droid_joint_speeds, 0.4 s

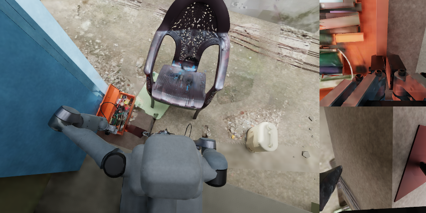R joints -44 77 -58 67 -68 -1 -19, 220 172 -239, 17 58 -80, 22 76 61, 101. L joints 154 31 -43 -90 -18 5 14, 217 463 -136, -7 1 -100, -97 23 7, 4. Camera 55 28 1239, 29 2 -96, 5 -100 0

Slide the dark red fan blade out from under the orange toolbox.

[-0.09, -0.15, 0.00, -0.16, -0.06, 0.06, 0.68, 0.00, 0.00, 0.00, 0.00, 0.00, 0.00, 0.00, 0.00, 1.00]
